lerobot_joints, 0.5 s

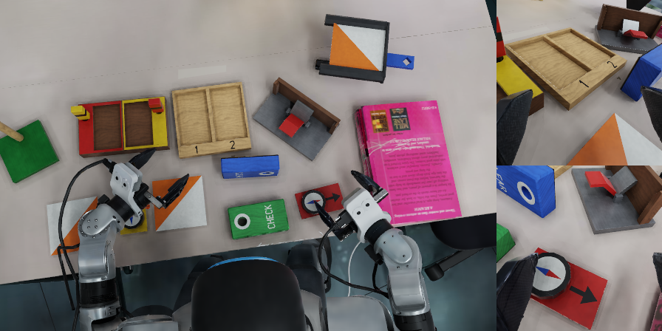R joints 28 -34 -20 -46 21 32 32, 216 -177 64, 78 43 -46, 54 -84 12, 83. L joints -3 33 9 -14 -32 28 -43, 294 129 65, 66 -72 -23, -69 -70 20, 83. Camera 81 0 921, 22 -2 -97, -10 -100 0
{"right_j1.pos": 27.7, "right_j2.pos": -33.8, "right_j3.pos": -19.8, "right_j4.pos": -45.7, "right_j5.pos": 21.0, "right_j6.pos": 31.6, "right_j7.pos": 32.4, "right_grip.pos": 100, "left_j1.pos": -3.0, "left_j2.pos": 32.8, "left_j3.pos": 9.1, "left_j4.pos": -13.6, "left_j5.pos": -32.3, "left_j6.pos": 28.0, "left_j7.pos": -43.5, "left_grip.pos": 100}

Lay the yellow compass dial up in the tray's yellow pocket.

{"right_j1.pos": 27.7, "right_j2.pos": -33.8, "right_j3.pos": -19.8, "right_j4.pos": -45.7, "right_j5.pos": 21.0, "right_j6.pos": 31.6, "right_j7.pos": 32.4, "right_grip.pos": 100, "left_j1.pos": 12.3, "left_j2.pos": 34.0, "left_j3.pos": 17.3, "left_j4.pos": -23.4, "left_j5.pos": -33.0, "left_j6.pos": 25.5, "left_j7.pos": -42.7, "left_grip.pos": 84}
